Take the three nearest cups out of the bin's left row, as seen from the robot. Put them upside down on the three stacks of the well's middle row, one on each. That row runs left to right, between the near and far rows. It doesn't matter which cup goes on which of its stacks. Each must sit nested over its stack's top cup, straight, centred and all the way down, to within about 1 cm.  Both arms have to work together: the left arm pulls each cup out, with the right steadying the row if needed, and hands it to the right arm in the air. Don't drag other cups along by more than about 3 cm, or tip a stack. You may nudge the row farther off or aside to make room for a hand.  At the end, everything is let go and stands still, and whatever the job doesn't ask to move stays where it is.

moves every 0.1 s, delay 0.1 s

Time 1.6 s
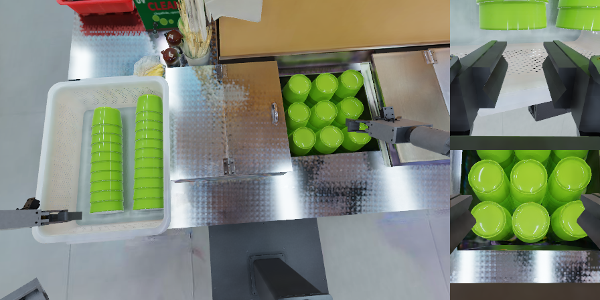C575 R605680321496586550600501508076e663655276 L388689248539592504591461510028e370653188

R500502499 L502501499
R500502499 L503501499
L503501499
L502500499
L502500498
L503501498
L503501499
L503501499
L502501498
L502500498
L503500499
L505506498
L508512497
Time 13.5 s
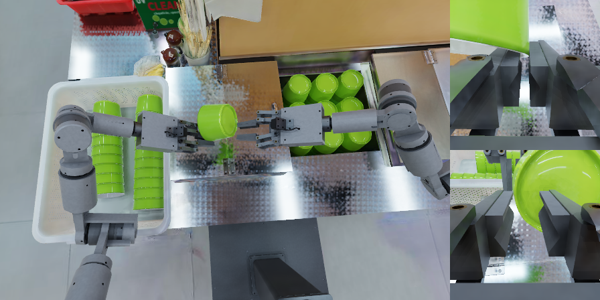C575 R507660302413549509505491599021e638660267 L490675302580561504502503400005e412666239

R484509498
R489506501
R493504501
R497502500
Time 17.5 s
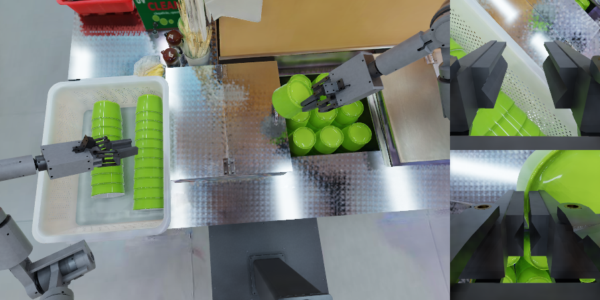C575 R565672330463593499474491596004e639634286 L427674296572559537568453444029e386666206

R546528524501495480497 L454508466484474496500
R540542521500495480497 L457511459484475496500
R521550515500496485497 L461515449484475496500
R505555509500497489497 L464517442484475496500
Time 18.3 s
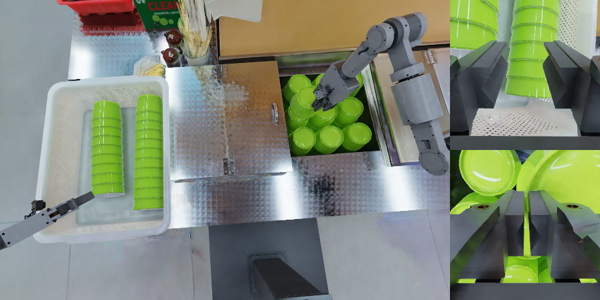C575 R581706342498600500462499593003e620633279 L395689259548571551575437517029e389668166

R499507501 L491527492
L495517495e502495485
L497507498e497493487
L499503498
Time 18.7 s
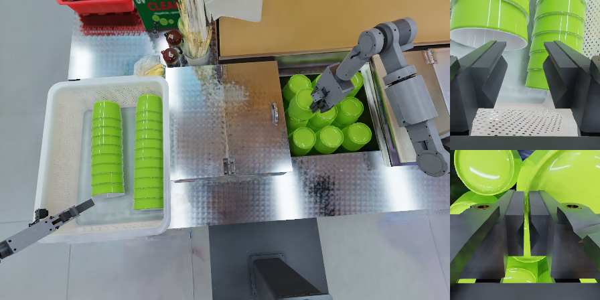C575 R581707342499600500462500592003e618633279 L393697257548571551575436518029e392668161

hold
hold
hold
Re504502502
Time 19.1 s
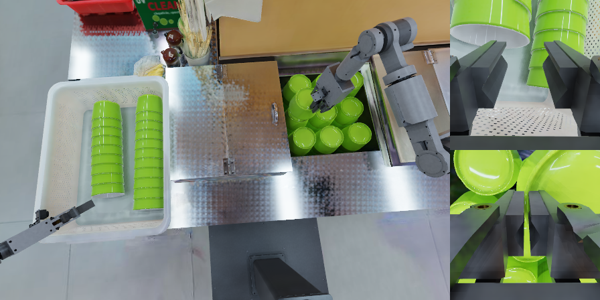C575 R581707342499600500462500593003e617632278 L393697257548571551575436518029e392667160

Re504502502
Re504502502
R501505500 L504504502
R501510500 L508509503
R501520500 L516519507498501500500
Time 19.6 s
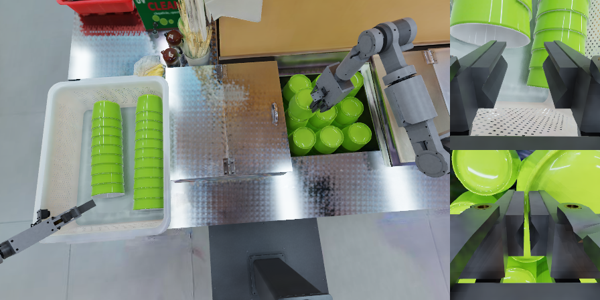C575 R580708343499600500462499592003e618633278 L394699257548571551574436519029e394669160

R502528500500501500497 L523527509497502500500e511508504
R502527500 L527530513497502499500e514510506
R501523500 L527531514497501499500
R500518499 L519523518
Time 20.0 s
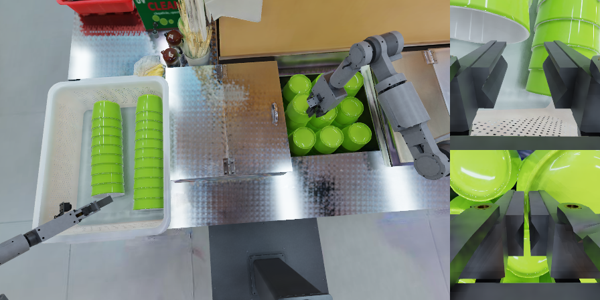C575 R581720342500600500462500593003e618635277 L404711262550573547575437519029e398672163

R500515500 L511516519
R501515500 L506510516
R501516500 L504507513
R500513500 L502503507
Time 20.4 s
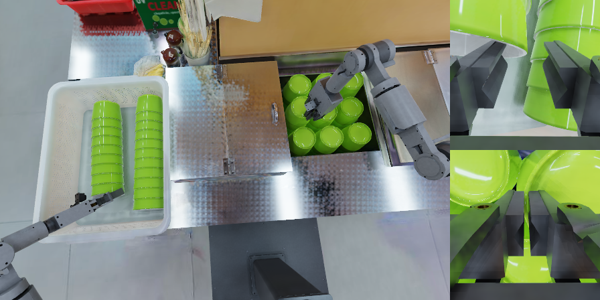C575 R581727342500600500462500593003e619636277 L408716269550573546575437519029e401675167

R500511500 L501501502
R500506500
hold
hold
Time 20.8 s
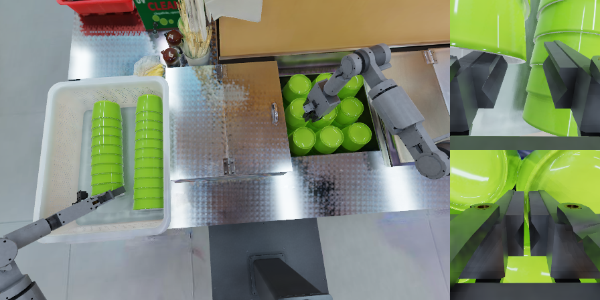C575 R581729342500600500462500593003e619635278 L408716270550573546575437519029e401675168

hold
R500500501500500500519 L500500500500500500471
R500500501501500500519 L500500500500500500471
R500500500501500500516 L500500500500500500482
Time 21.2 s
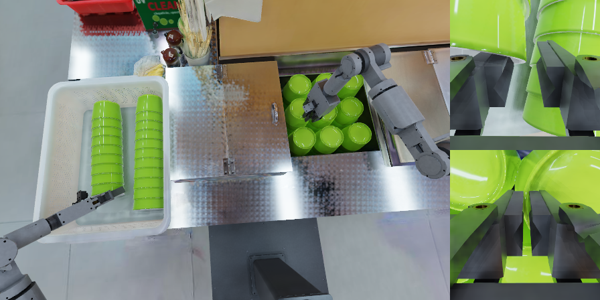C575 R581728343499600501463498593018e619635278 L408716269550573546575437519006e401675168

L500500500500500500495
L500500500500500500495
L500500500500500500495
hold
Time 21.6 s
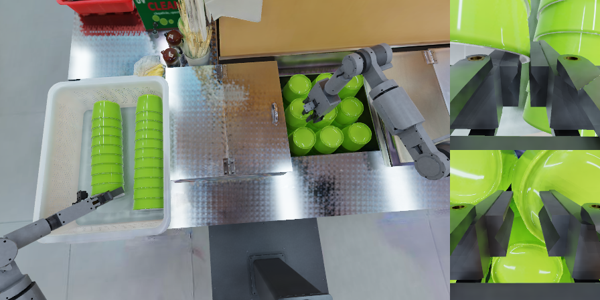C575 R581729343499600501463499593020e619636277 L408716270550573546575437519006e402675168

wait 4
R500495500 L500502495
R501489500500501501500 L501504490
R501476498499501502500 L501501483498501500495
R502466496499501503500 L501497479497502499495
R502456496500501504500 L500495476495504499495
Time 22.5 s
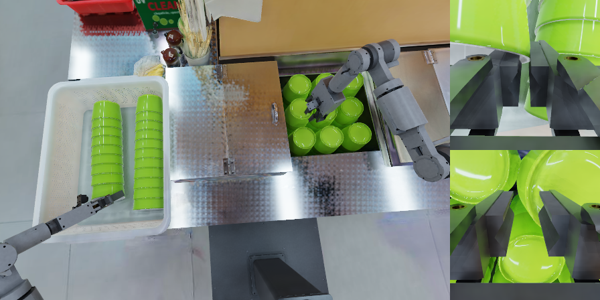C575 R582719342497600501464498593020e620638276 L409717264551574544575436519006e401674165

R501448495500502505500 L500494474494505500495
R496445493499503507500 L499489479496504500495
R490445491499503509500 L500486483497502500495
R477449487499504513500 L501476489
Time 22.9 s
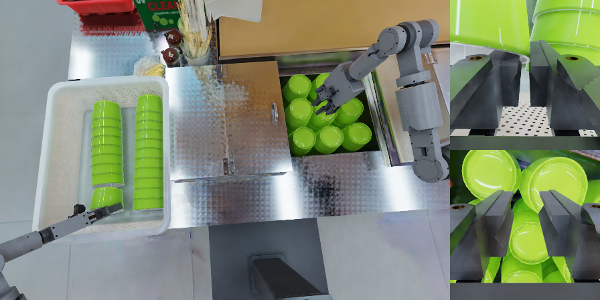C575 R580697339487599500468496594020e619639275 L409713255554576536575437520006e396671163

R467454483499506516500 L501467493
R457462479498506519500e495508491 L500454497
R450468477498506520500e494513487 L499444499501501500495
R448472476498506520500 L499437503506508501495e463476511
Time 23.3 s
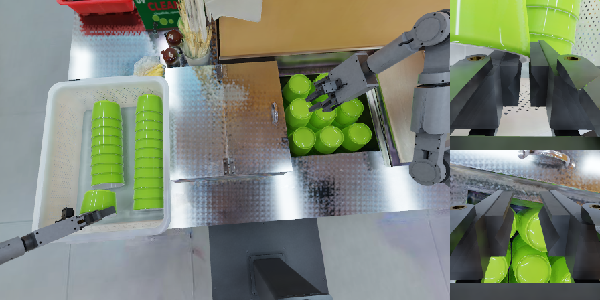C575 R563679332461592501479490597020e616640272 L409694253554576536575437520006e388665165

R447472475498507521500 L499433507510513501495e460472517
R447473475498507521500 L504445529514517502495
R446472475498507521500e492520475 L509458549517520502495
R448472476498507520500e497522475 L513475563516520501495
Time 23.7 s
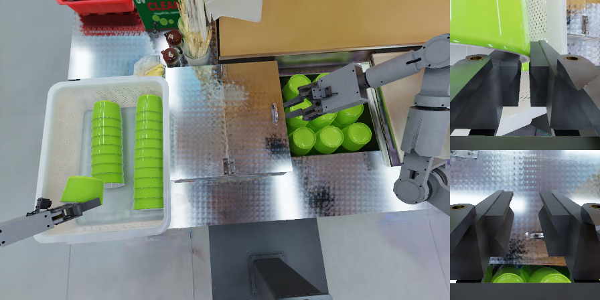C575 R539666321435576504493489599020e609647261 L411672264561571536578438490006e376658178

R450473477499506520500 L515488569515519501495
R458478481499505516500 L524494567516519501495
R465482482498504514500e499516478 L530495564518521501495
R477488489499503509500e509515490 L543498552519523501495
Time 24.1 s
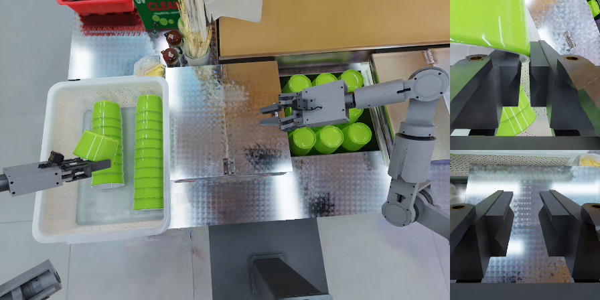C575 R521656313418557508504491600020e606654251 L420669291571563532570446452006e376657204

R487494494500502505500 L553500541519523501495e529510553
R494497498 L564503525519524501495e535515543
Re514506508 L569503516519524501495
Re519507512 L571505506518523501495
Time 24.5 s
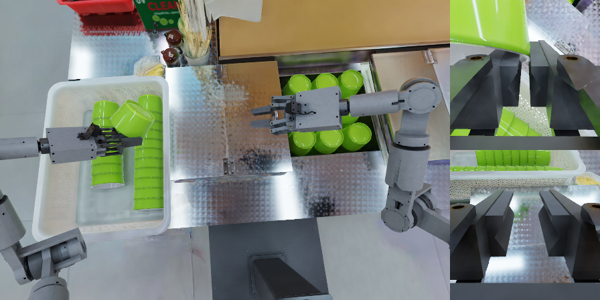C575 R518654311416553510506491599020e609657249 L445671303579558522547467418006e387661222

R502502502 L572506500518522501495
L570507497517522501495
Re513503509 L569507497517521501495
Re517504512 L558506498514518501495
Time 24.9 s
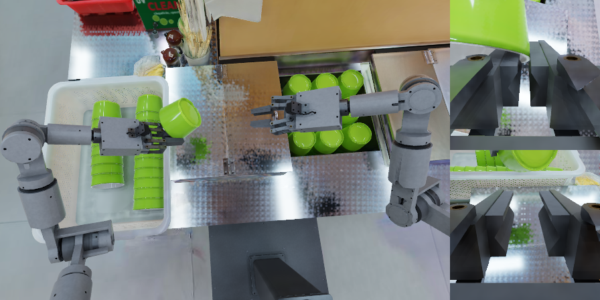C575 R518654311416553510506491599020e613659252 L474674303583555510518491402006e400666231

R502501501 L548505498511514501495
R500500500 L532502499507509500495
L519501499504506500495
Re510501508 L508500499502503500495
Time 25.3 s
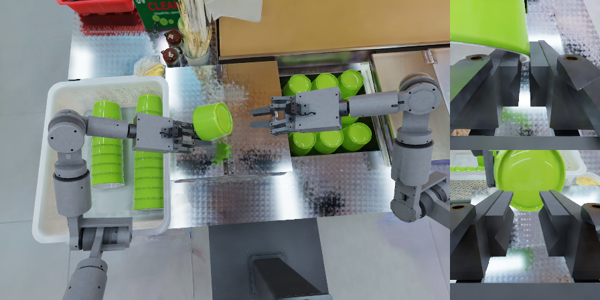C575 R518655311416553510506491599020e617660255 L489675302583555504503503400006e409667236

Re510501507 L502499500
hold
hold
hold
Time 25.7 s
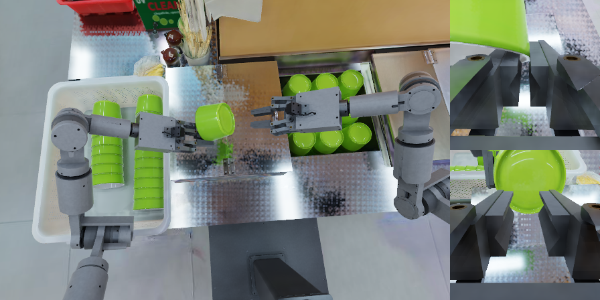C575 R519655311416554510506491599020e619660256 L489675302583555503502503400006e409667237

hold
R496502497500499500500
R491504494499498500500
R481509488498497501500
R473512484497496502500e502501500
R471514484497496502500e503501503
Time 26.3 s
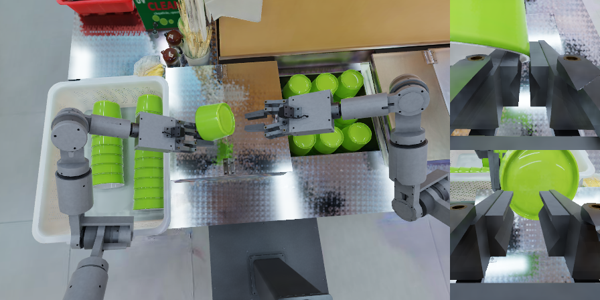C575 R510658306415552504501494600020e617660255 L489675302583555503502504400006e409667237

R474514489498496501500
R479511493
R485508497
R490505500e505499506
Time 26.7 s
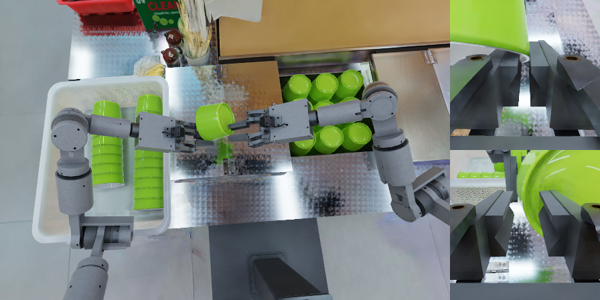C575 R502663304414552501499496600020e617660255 L489675302583555503502504400006e409667237

R493504500e508499509
R497502501
hold
hold
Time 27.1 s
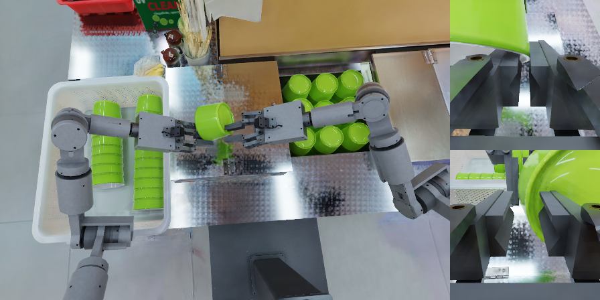C575 R500664304414552501498496600021e618660256 L489676302583555503502503400006e409667237

hold
R500500500500500500479
R500500500500500500479
R500500501501500500489
